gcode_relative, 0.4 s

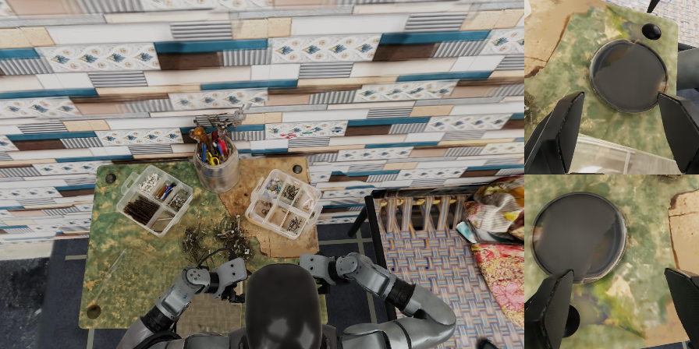R 187 -66 67, 5 66 -75, 99 -13 -4, 64. L 166 63 78, 4 -80 -60, -97 -17 17, 54. Camera -38 52 1095, 45 -2 -89, -3 -100 1

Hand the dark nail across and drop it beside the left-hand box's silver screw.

T1 G91 G1 X18.3 Y1.1 Z0.2 A-1.8 B1.3 C-7.7 S8.9
T2 G91 G1 X10.6 Y3.6 Z6.4 A-6.1 B4.1 C2.6 S53.0
